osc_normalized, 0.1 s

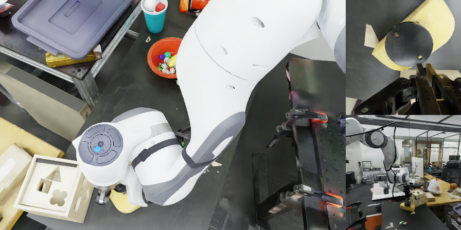R 675 77 107, 16 -4 -99, 11 99 -3, 8. Camera 503 243 868, 2 -45 -89, -100 -7 1

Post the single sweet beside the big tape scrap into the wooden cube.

[0.036, -0.007, 0.005, -0.005, -0.017, 0.004, 1.00]
